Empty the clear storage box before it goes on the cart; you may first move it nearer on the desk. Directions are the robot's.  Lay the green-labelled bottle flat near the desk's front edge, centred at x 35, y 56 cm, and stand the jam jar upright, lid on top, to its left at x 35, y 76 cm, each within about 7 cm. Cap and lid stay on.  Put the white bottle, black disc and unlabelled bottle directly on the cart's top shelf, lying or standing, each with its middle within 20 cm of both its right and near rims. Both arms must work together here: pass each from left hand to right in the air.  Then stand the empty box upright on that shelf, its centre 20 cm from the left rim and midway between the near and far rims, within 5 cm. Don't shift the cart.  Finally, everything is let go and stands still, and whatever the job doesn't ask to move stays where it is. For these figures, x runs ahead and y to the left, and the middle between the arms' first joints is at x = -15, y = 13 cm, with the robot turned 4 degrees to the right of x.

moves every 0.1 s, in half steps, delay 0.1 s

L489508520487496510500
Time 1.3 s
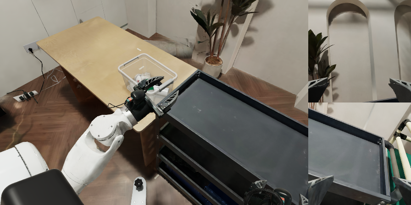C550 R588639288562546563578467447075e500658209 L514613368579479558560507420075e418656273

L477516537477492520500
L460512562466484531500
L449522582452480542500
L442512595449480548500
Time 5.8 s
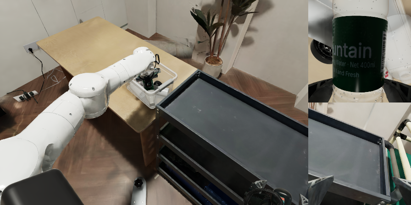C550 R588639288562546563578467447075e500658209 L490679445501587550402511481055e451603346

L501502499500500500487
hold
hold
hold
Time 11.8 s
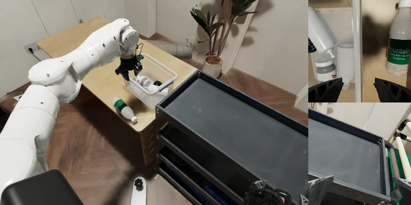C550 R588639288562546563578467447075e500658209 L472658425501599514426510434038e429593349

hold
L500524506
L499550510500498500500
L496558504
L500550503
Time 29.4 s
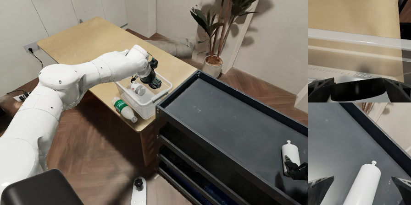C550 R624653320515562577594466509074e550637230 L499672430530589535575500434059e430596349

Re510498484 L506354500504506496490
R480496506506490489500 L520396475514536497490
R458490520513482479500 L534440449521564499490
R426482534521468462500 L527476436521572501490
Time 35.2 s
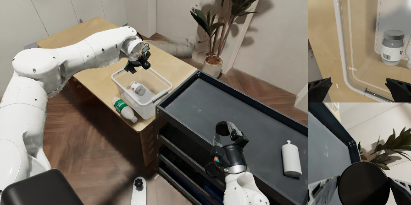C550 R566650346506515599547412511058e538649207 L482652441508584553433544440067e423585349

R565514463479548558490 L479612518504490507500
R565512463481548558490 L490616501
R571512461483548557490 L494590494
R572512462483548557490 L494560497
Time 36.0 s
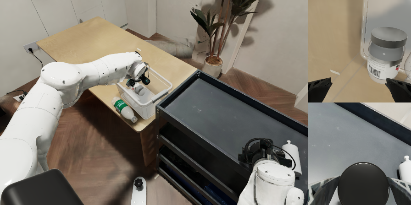C550 R597660328536565567593476473058e532649227 L478677445501582557436544437067e431596349

R579560446473544558490e475422663 L494500503
R561594448463534556490e511410630 L496500501
R524604468466518545490e524426581 L496500501
R503586489474504528490e527452538 L494500503
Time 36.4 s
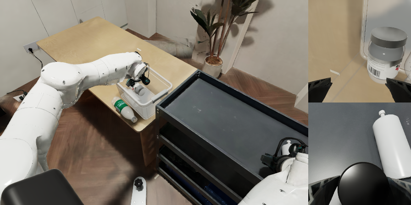C550 R612671318528585544588496452058e529639251 L478677445501582557436544437067e431596349

R497560497489498511490 L494500503
R500540500 L496500501
R499522499499500501514 L496500501
R496508501499500501512e487488518 L494500503
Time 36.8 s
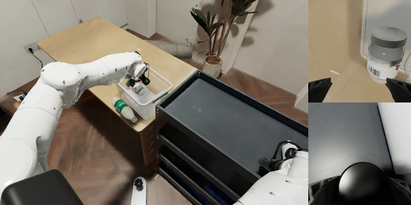C550 R613682317521591536588499452059e531634256 L478677445501582557436544437067e431596349

R499500501500500500508e487488518 L494500503
R499500504 L496500501
L496500501
L494500503
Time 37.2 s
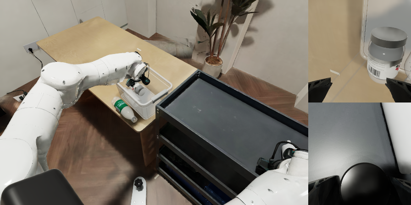C550 R612683317521591536588499452069e530632258 L478677445501582557436544437067e431596349

L494500503
L496500501
L496500501
L494500503
L494500503
L496500501
L496500501
L494500503
L494500503
L496500501
L496500501
L494500503
L494500503
L496500501
L496500501
L494500503
L494500503
L496500501
L496500501
L494500503
L494500503
R496472493 L493522499507494507500
R493446487 L493544496513490513500
R492428491511480486507 L493558487508496511500
R484426499521460473507e460530489 L490554490504498507500
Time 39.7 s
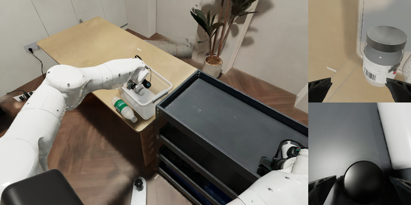C550 R611675316521590539589499455070e529634257 L478682444495579561437545437067e434599349

R480438500530448465500e460542474 L493540504503498506500
R477444508535442462500 L506532514
R483458497527448465500 L516534513
R486462500524456470500e511534446 L513538507
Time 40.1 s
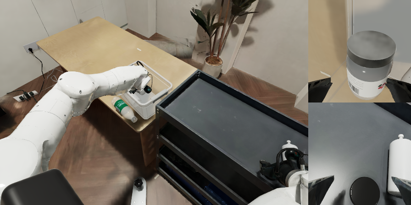C550 R607662317521573565598480491074e524641251 L477690446493578562436544437067e440604347

R489474500517470480500e519528448 L508536503
R492488497509480486500 L506532503
R492494503504488493500 L503520500
L501508499
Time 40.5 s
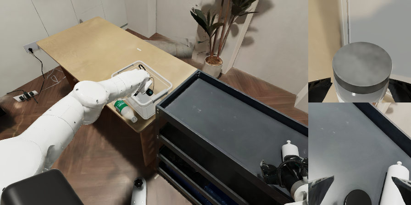C550 R605657318516562577594466508074e526646243 L479696447493578562436544437067e448610344

Re511510475 L497502500500500500476
Re514510469 L496502501499498501476
R499506499 L496502501499498501486
R496502501 L496502499501500501487
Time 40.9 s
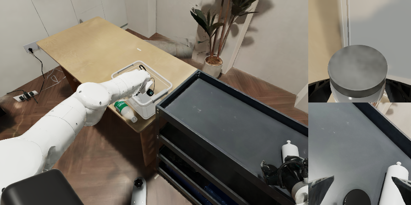C550 R605657317515562577594466509074e528647240 L480696447493578562436544437057e450611344

L496502499501500501487
L494502500
L494502500
L494502500
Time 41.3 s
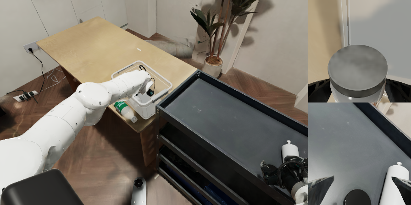C550 R605657317515562577594466509074e528647240 L480696447493578562436544437057e449610344

L494502500
L494502500
L494502500
L494502500
L496502499
L496474496
L496448490
L494396500
L487358510
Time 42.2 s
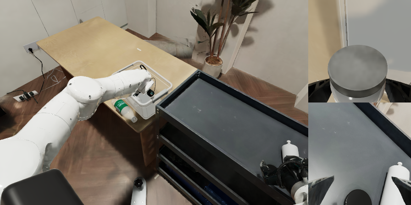C550 R605657318515562577594466509074e528647239 L480691443492579561435542436057e442605347

L491338514504498496490
L494338514504498496490
L489338514506494489490
L480336511504488482490
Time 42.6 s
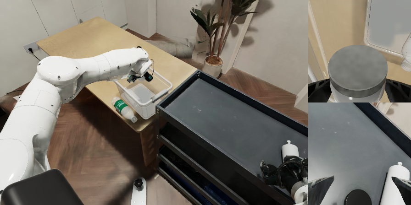C550 R605657318515562577594466509074e528647239 L478663443492579561436542436057e429591349

L442392510504470456490
L414448510506454435490e378518471
L383494501502446434490e373534460
L378510500500446435490
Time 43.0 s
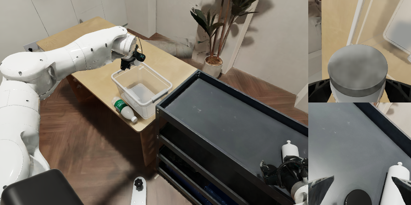C550 R605657318515562577594466509074e528647239 L469645444506578562471561426057e412586346

L384510497500448435490
L387500502502446434490
L384502500502448436490
L385500498502448436490
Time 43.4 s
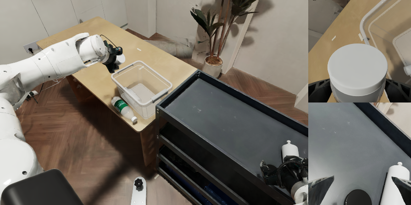C550 R605657318515562577594466509074e528647239 L450646444520572566532559426057e392589336

L391512498503446435490
L395524500503446435490
L421576497500452441490
L446612503503454443490
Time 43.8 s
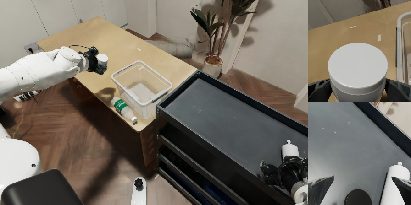C550 R605657318515562577594466509074e528647239 L431652443527559576580531448057e382587328

L476628499500466458490
L499614501500476469490
L510582501499486479490
L511558500499492487490
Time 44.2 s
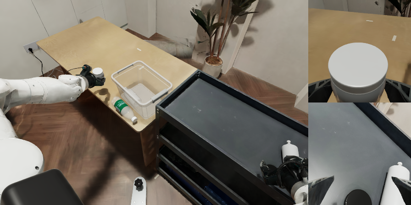C550 R605657318515562577594466509074e528647239 L425675443524551583595504470057e387591332

L508520506501496493490
L506504503
L503494506
L500492506
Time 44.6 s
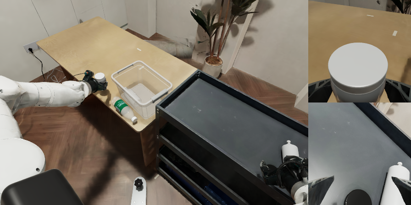C550 R605657318515562577594466509074e528647239 L426681443524551583596500472057e391594335

L500492506
L501492504
L501492504
L501492504
L501492504
L501492504
L501494504
L501494504
L500496503
L500496503
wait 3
L500514503
L500530503
L501546496
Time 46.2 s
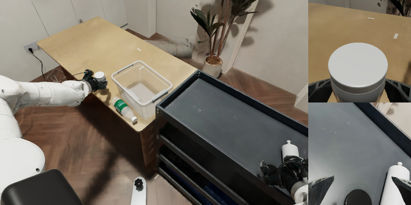C550 R605657318515562577594466509074e528647239 L426681444524549584596500473057e392595335

L504550496499500499490
L504544496
L504540493
L504524496
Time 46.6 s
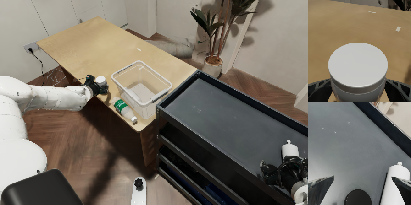C550 R605657318515562577594466509074e528647239 L426689444524549584596499473057e396598338

L501512496
L500504500500500500519
L499504499500500500519
L500504497500500500513
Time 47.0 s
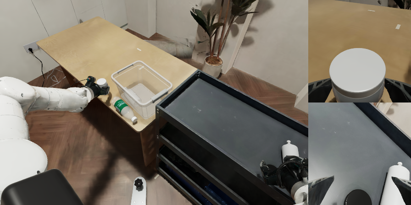C550 R605657318515562577594466509074e528647239 L426690444524549584596499473067e397600338

L501508496
L500508494
L500508494
L500508494
L500508494
L500508494
L500508494
L500506497
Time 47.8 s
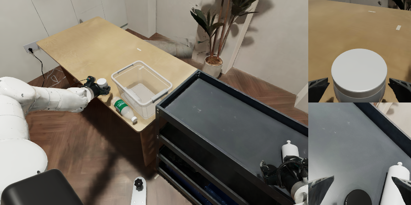C550 R605657318515562577594466509074e528647239 L426690444524549584596499473074e397600338

L501504499
L501504499
hold
hold
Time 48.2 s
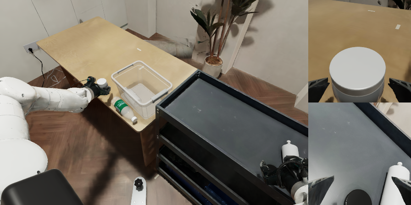C550 R605657318515562577594466509074e528647239 L426691444524549584596499473074e396599338

hold
L493480484
L490456467
L486420455499510507500
L483398446499520513500
L490396462500538525500
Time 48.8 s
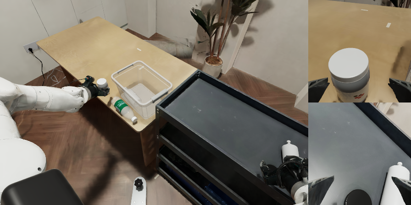C550 R605657318515562577594466509074e528647239 L427682435528552580594502465074e388592332

L500412475498556538500
L510418479498564541500
L511422477497564542500
L520434477498564544463
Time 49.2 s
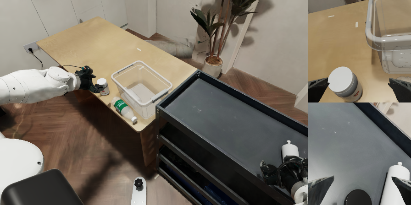C550 R605657318515562577594466509074e528647239 L431666427544565562566524429074e378584323

L530444479498564544463
L547466473496564544478
L562476475496566544500
L575494471494566542500
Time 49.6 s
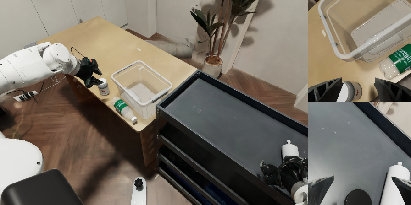C550 R605657318515562577594466509074e528647239 L437656421543582537514535407039e380584325

L585500472496568541500
L589506471494570542500
L593502472493568541500
L588500475496560535500
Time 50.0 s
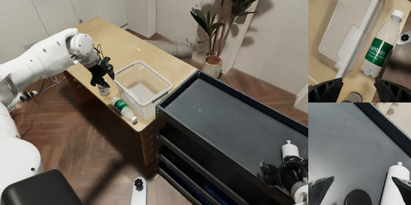C550 R605657318515562577594466509074e528647239 L450658414525596515458525413039e392590336

L584498479496554530500e585532543
L558498485497538523500e565524528
L542512483497524514500
L518506493499512507500
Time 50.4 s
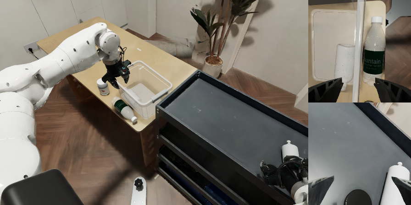C550 R605657318515562577594466509074e528647239 L462658410509599506428511432039e406594344

L510496501
hold
hold
hold
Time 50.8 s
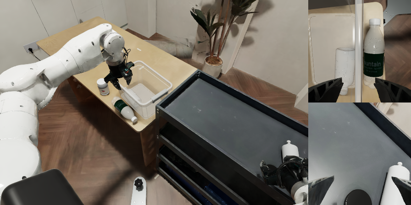C550 R605657318515562577594466509074e528647239 L464658409507600505425509434039e409595345

L499524504
L500550506
L500560503
L501552501
L503530500
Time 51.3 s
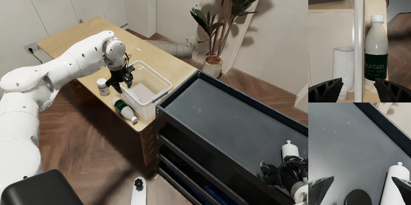C550 R605657318515562577594466509074e528647239 L464666411507600506425509434039e410597345

L499512499
L500502500501500499462e497488500
L500502500501500499462e497486500
L501492504501500499477
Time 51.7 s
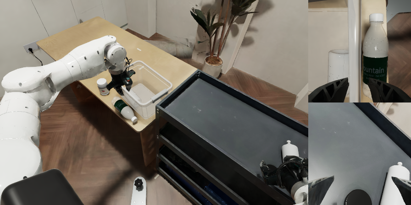C550 R605657318515562577594466509074e528647239 L464670410507600505425508434019e410597345

L504492504501500499488
L503494503501500499488
L503496503501500499488
L503498503
L503496503
L501496501
hold
L501498501
L503498503
L503498503
L503498503
L503498503
L501498501
L501498501
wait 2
L507486507496500504490
L514476514490500510490
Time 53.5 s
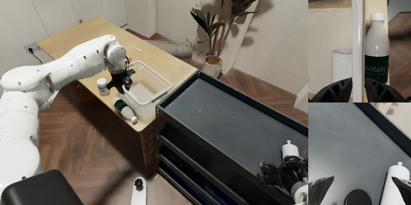C550 R605657318515562577594466509074e528647239 L464669411506600505425508434014e412596345

L527466521486500514490
L537460526483500517490
L538466521489502514490
L541456527496502510490
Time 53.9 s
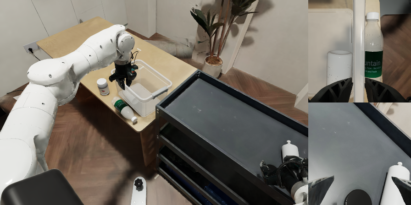C550 R605657318515562577594466509074e528647239 L465665414495600494425492434014e429592349

L528472514
L520476514e562488492
L513490501
L501496501e500494500
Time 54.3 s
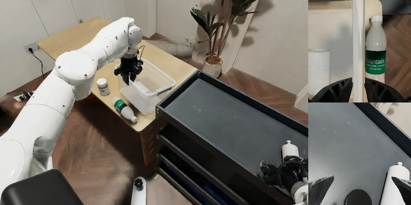C550 R605657318515562577594466509074e528647239 L470660417492599492425488435014e444587349

L496508493503500494490e443476505
L487516487507500490490
L473522479510500487490
L466528477513498484490
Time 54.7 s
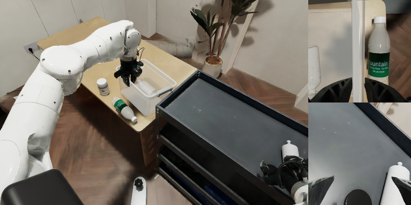C550 R605657318515562577594466509074e528647239 L470663415496600497424495435014e434583349

L469528477510498484490
L472526480509498486490
L480518486506498492490
L486512491503498494490
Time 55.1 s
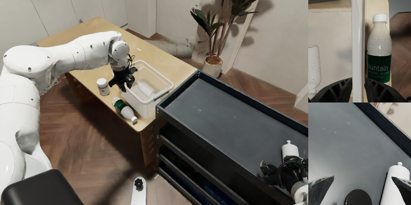C550 R605657318515562577594466509074e528647239 L466668412506600505425508435014e416581347

L493506496501500499525
L496504496500500500525
L497502497500500500519
hold
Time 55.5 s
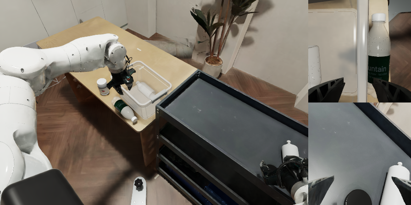C550 R605657318515562577594466509074e528647239 L465669411508600506425510435036e413582346

hold
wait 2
L497476497
L496452496
L517434531514498492528
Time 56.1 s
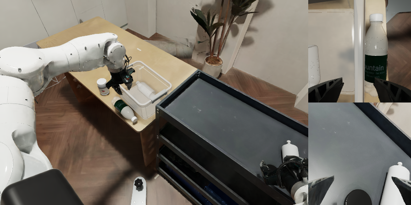C550 R605657318515562577594466509074e528647239 L464666410507600506425509435038e412581346

L537430565528496483528
L555450595538494476516
L565476613545494472500
L560506609543494475500
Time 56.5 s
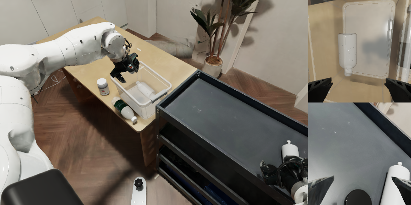C550 R605657318515562577594466509074e528647239 L473654426521593529430535438066e411580346

L555522598538496479500
L530568552521498490500
L510608510e531554509
L497618494e528558506
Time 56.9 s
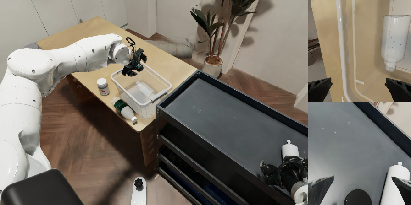C550 R605657318515562577594466509074e528647239 L483660443532581550438558447066e418585348

L494616494
L496586496
L501556496
L503528497
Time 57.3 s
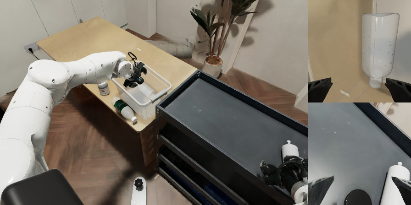C550 R605657318515562577594466509074e528647239 L482678443531581549438557446066e423594349

L501514496
L501504499
hold
hold
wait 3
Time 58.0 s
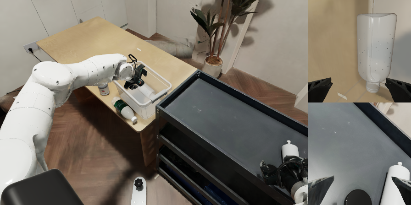C550 R605657318515562577594466509074e528647239 L482681443531582549437556446066e425595349

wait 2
L503522497
L507542496500498500500
L507560493
L506566494
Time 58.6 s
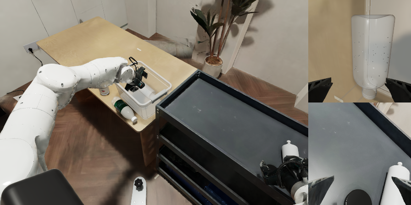C550 R605657318515562577594466509074e528647239 L483686443531581549438557445066e427598348

L503556497496500504500
L504542499493500507500
L506524497494500508500
L503518492494500508500
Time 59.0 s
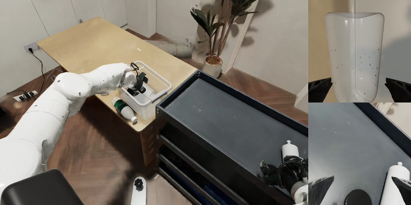C550 R605657318515562577594466509074e528647239 L483695443528584547437553443066e435604347

L500510494496500504500
L499504499
L499502499499500501477
L500502500499500501477
